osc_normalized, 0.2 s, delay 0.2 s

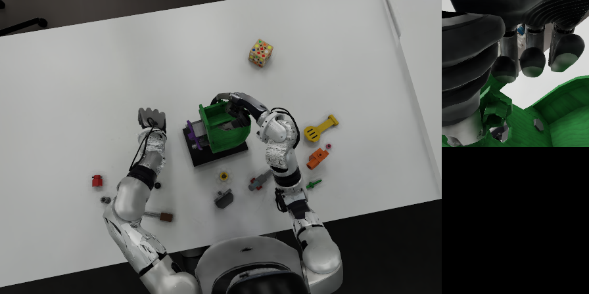R 368 3 217, -9 84 -54, -99 -12 -1, 49, tips -11 -70 135, -12 -132 134, 2 -77 89, 16 -82 84, 33 -86 75. L 423 188 55, 3 26 -97, 98 -17 -2, 21, tips -4 79 133, -6 113 132, 3 80 84, 18 83 80, 32 84 73. Camera 136 38 864, 24 -4 -97, -17 -99 0

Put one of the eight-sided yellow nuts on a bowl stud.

[0.000, 0.000, 0.000, 0.000, 0.000, 0.000, 0.21, 0.000, 0.000, 0.000, 0.000, 0.000, 0.000, 0.000, 0.000, 0.000, 0.000, 0.000, 0.000, 0.000, 0.000, 0.000, 0.000, 0.000, 0.000, 0.000, 0.000, 0.000, 0.84, 0.000, 0.000, 0.000, 0.000, 0.000, 0.000, 0.000, 0.000, 0.000, 0.000, 0.000, 0.000, 0.000, 0.000, 0.000]
